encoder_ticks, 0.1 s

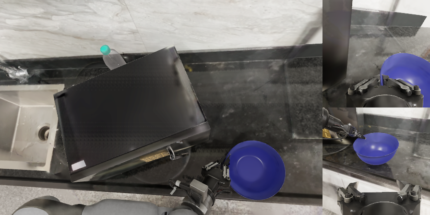R joints -131 53 110 123 51 -33 -53, 300 -435 116, 76 33 -56, 40 -92 0, 88. L joints 145 90 -110 -93 -135 -7 -57, 533 -277 89, 66 -45 -59, -38 -89 26, 4. Camera 476 -193 885, 27 18 -95, 5 -98 -17
553,2648,3303,3452,2625,1670,1448,88,3703,3071,794,988,512,1973,1394,4

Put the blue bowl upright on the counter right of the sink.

553,2648,3303,3452,2625,1670,1448,88,3724,3074,810,994,530,1962,1404,0
